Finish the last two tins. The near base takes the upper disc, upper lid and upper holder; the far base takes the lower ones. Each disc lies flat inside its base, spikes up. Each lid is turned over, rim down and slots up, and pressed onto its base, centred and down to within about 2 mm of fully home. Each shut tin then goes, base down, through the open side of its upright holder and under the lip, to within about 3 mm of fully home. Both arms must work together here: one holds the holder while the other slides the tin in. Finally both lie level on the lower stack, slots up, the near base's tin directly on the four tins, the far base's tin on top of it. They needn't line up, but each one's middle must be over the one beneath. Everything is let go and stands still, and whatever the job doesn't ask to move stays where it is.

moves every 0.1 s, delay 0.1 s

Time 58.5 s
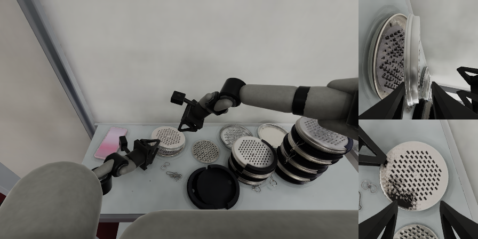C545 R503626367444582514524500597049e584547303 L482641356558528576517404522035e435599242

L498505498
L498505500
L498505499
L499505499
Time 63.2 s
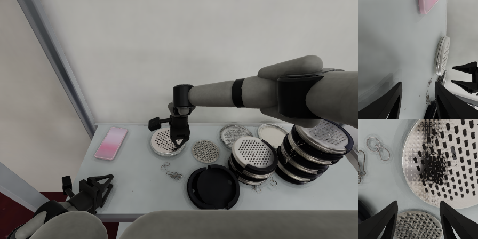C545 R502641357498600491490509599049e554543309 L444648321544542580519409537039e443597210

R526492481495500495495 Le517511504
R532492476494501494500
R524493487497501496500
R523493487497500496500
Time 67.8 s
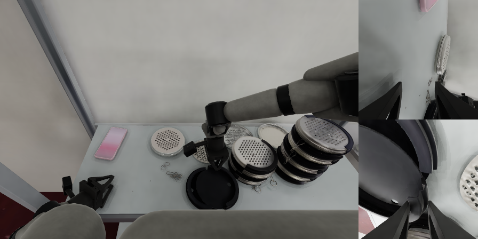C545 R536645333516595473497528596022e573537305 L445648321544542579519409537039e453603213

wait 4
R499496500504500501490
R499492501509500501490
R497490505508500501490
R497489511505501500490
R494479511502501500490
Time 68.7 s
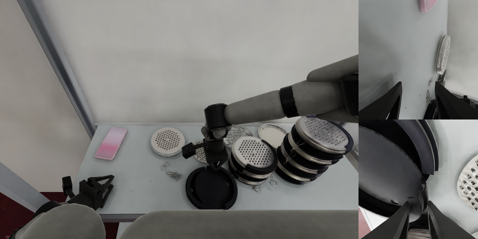C545 R535644333516597481495520598021e575536305 L445648321544542579519409537039e453603213

R494470508
R487465507500497499490
R482467503499494498490
R476481503500487496490
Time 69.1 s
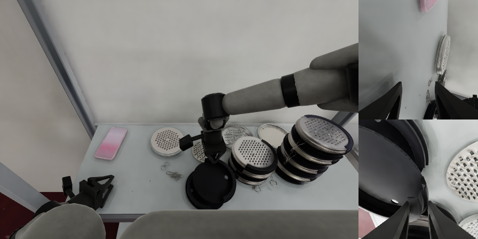C545 R532636336517597481494520598021e572532305 L445648321544542579519409537039e453603213

R472492502501482495490
R471500502500480495490
R472499504500481494490
R473498506501481494490
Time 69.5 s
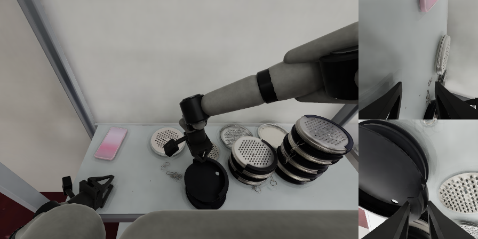C545 R521635335527595486473522594021e561530307 L445648321544542579519409537039e453603213

R471499504501480494490
R472499503501480494490
R473499504501480494490
R473499504500481494490
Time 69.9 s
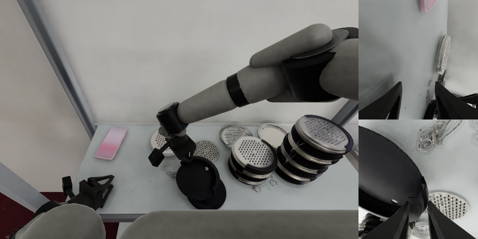C545 R509636336536593495450524583021e548531307 L445648321544542579519409537039e453603213

R474499504500481494490
R474500502501480495490
R476501499500480496490
R478501498500481497490
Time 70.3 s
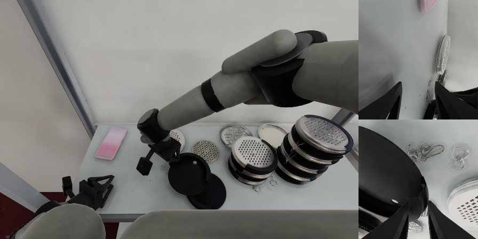C545 R498637336542591507430527566021e538532306 L445648321544542579519409537039e453603213

R480500499501481497490
R482500498501480498490
R482500497500480499490e494499498
R483499498501480499490
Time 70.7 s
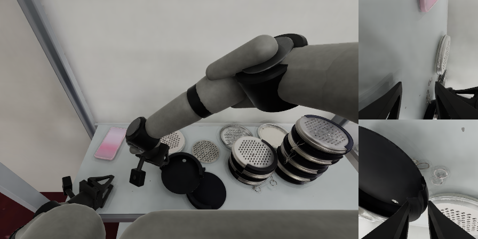C545 R489638335541590518416529545021e532532304 L445648321544542579519409537039e453603213

R482500495500480499490
R480501493500479500490
R480500495501479500490
R483499497501480499490
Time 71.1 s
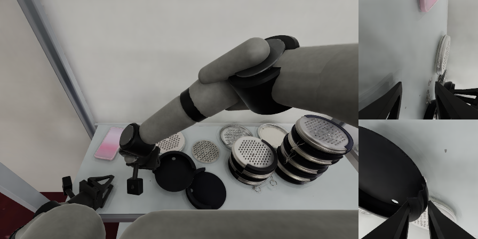C545 R481640332534590528406529520021e529532303 L445648321544542579519409537039e453603213

R482498498501480499490
R483498499502480500490e499501500
R485498501502480499490e501502501
R488501498500481499490
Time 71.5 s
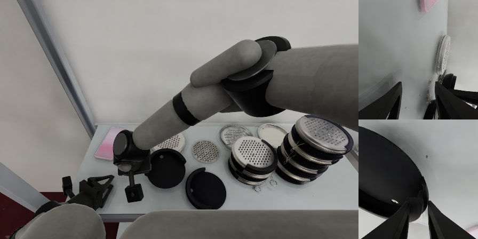C545 R473640330524589538405529492021e527533302 L445648321544542579519409537039e453603213

R488501498500481500490
R489499501501480500490
R492498503501480499490
R494497506502481499490e505499502
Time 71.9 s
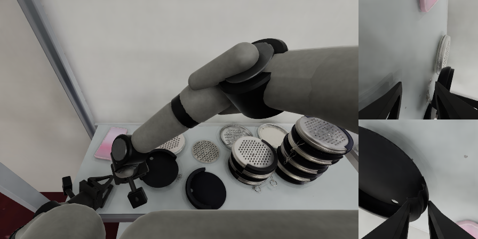C545 R468642327512590541410528466021e526533302 L445648321544542579519409537039e453603213

R495497506502481499490e507501503
R496500503500482500490
R495500500500481500490
R497499502501480499490
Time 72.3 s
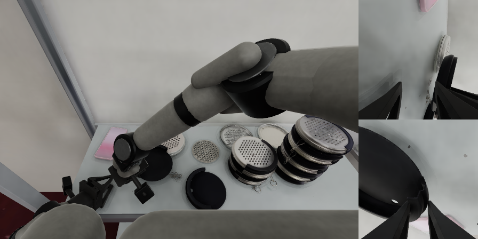C545 R464642328500590544423528443021e527533302 L445648321544542579519409537039e453603213

R498498505502480498490e504497501
R498497505502480499490e506499503
R498499504500481500490
R501500503500481499490
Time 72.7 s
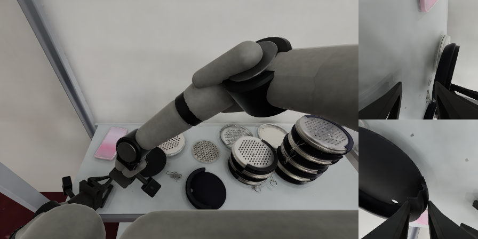C545 R461642328486589543442528423021e528533302 L445648321544542579519409537039e453603213

R502499504501481498490
R502497508502481499490e506498502
R502498508502481499490e508500503
R505500506500482499490
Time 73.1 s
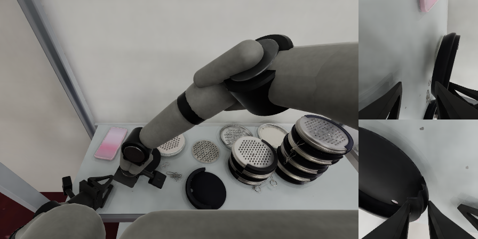C545 R460643328475589538467529410021e528532302 L445648321544542579519409537039e453603213

R505500503500481499490
R506499507502481499490
R505497510502481500490e509500503
R506498509502481499490e512502505
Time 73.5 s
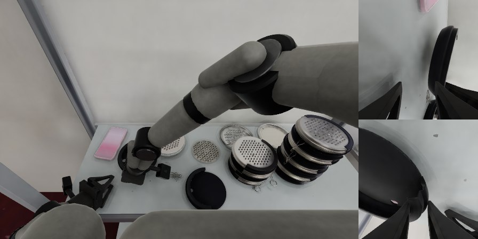C545 R461644328465589528493528404021e530532303 L445648321544542579519409537039e453603213

R509500508501482500490
R510501507501482500490
R510500508501482499490
R509503508501482499490
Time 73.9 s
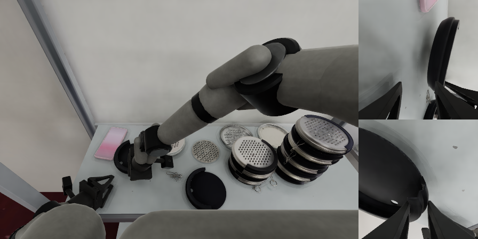C545 R462645328458589518519528406021e532534304 L445648321544542579519409537039e453603213

R507505508501484500490e505509502
R505505504501490500490e505508502
R502504501500496500490
R502503505
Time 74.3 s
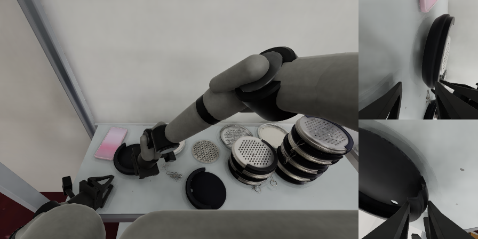C545 R464647330456589510537529411021e533537304 L445648321544542579519409537039e453603213

R503505505
R502506502
R501504502
R501501503
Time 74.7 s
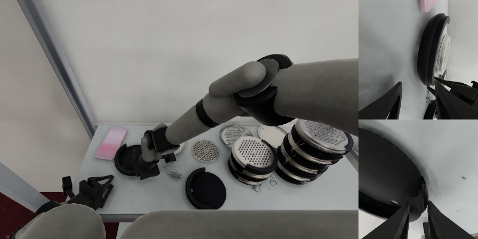C545 R464650330456589510537529411021e533539304 L445648321544542579519409537039e453603213

R502499503
R502498503
R503498503
R503498503
R503499503
R502499502
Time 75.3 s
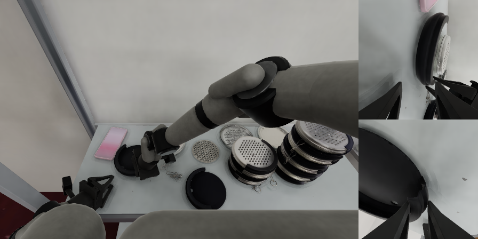C545 R464650330455589510537529412021e533540304 L445648321544542579519409537039e453603213

R502499502
R502499502
R501499502
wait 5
R500499500500500500516
R500499500500500500516
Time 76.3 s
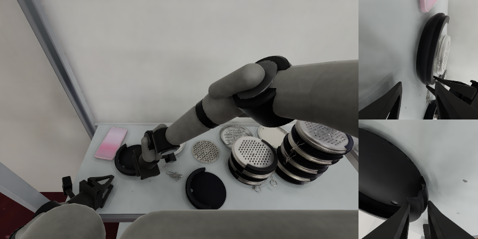C545 R465650331456589511537529412021e533540304 L445648321544542579519409537039e453603213

R500499500500500500515
hold
hold
hold
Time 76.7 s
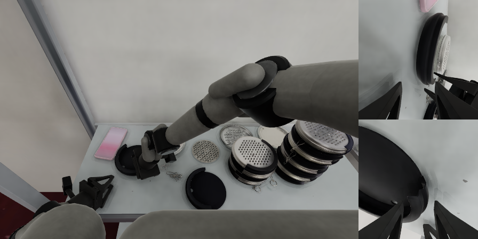C545 R465650331456589511537529412036e533539304 L445648321544542579519409537039e453603213

hold
R503492499
R506486498
R508482498
R506481498
R512484503498507497500
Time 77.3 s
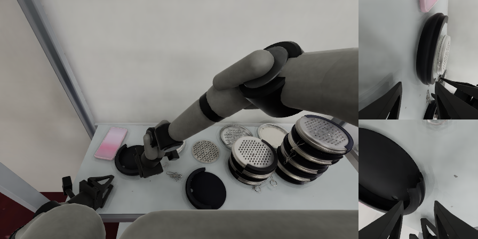C545 R468646330457590510539528412036e535534304 L445648321544542579519409537039e453603213

R518487507495513493500
R522489509494515491500
R522490507494515490500
R521491506494515490500 Le505502504
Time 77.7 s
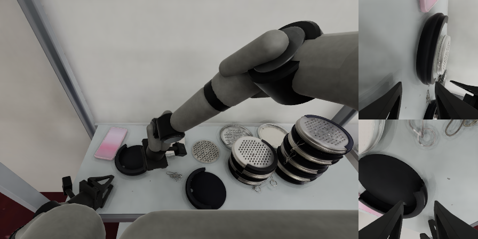C545 R476641333469594512527521406036e536529304 L445648321544542579519409537039e453603213

R519490505493515491500e508498503 Le505503504
R520490506493515491500e509500503
R523493507494515491500
R523494505493515490500
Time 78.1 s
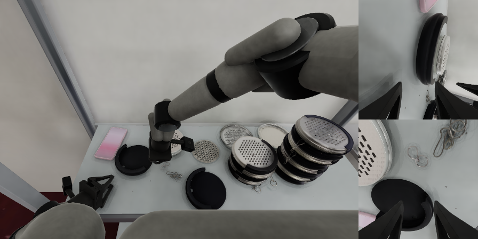C545 R484637337485598509509511401036e538527305 L445648321544542580519409537039e454604213

R519491506493515491500
R519491506494515491500 L504496505
R517491504494515491500 L507492510
R508494501496529496500 L510488514
